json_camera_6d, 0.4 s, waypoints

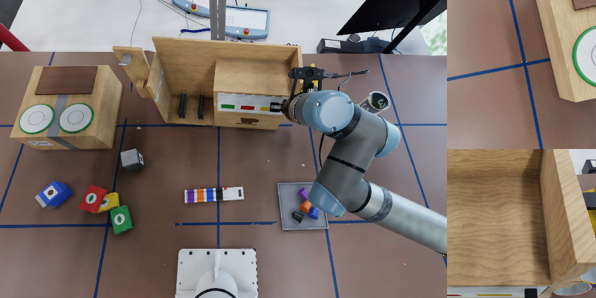R 201 -134 679, 1 -21 98, 100 6 0, 13. L -839 -56 596, -3 27 96, 98 17 -1, 88. Camera 811, 2 -34 -94
{"right": {"position": [0.201, -0.134, 0.679], "rotation": [0.061, -0.975, -0.212, 0.998, 0.063, -0.001], "gripper": 0.013}, "left": {"position": [-0.839, -0.056, 0.596], "rotation": [0.171, -0.947, 0.271, 0.985, 0.174, -0.013], "gripper": 0.088}}

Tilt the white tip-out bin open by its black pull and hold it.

{"right": {"position": [0.203, -0.132, 0.679], "rotation": [0.060, -0.976, -0.207, 0.998, 0.063, -0.004], "gripper": 0.000}, "left": {"position": [-0.839, -0.056, 0.596], "rotation": [0.171, -0.947, 0.271, 0.985, 0.174, -0.013], "gripper": 0.088}}
